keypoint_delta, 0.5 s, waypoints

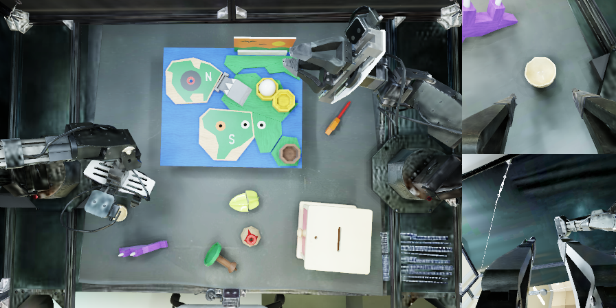R 86 483 175, -96 -16 23, -22 93 -28, 22. L -294 788 -71, -33 73 -60, -93 -13 34, 56. Camera 861, -2 100 5, 100 2 0

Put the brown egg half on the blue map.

R500500500499505499501496501 L481544461495501503503503499
